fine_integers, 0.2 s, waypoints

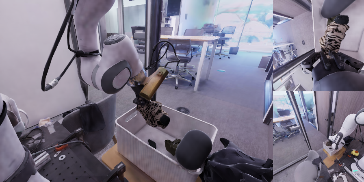R 517 30 262, 54 -2 -84, -84 2 -54, 25. Camera 64 -299 581, 67 61 -43, 67 -74 -1
51671,2956,26156,-18786,19283,-5637,2544

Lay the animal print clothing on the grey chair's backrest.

50763,3624,33183,-18573,18553,-6136,0
